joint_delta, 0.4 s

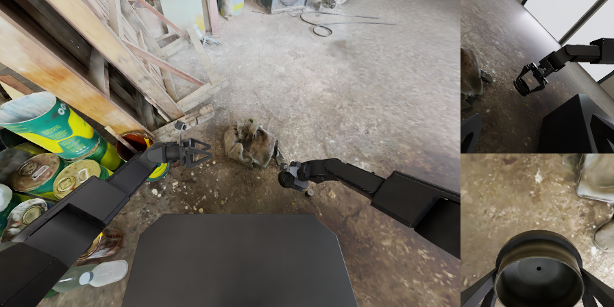R joints -26 38 61 -65 -14 34 22, 478 -241 108, 19 31 -93, 96 -28 10, 71. L joints 20 -28 -35 61 83 -62 -41, 501 104 314, 11 -99 -12, -74 -16 65, 99. Torso joints 315. Base. Camera 217 26 785, 50 0 -86, 0 -100 0

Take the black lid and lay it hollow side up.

R499431489572443477677460 L475473532549466535520501 B500500500
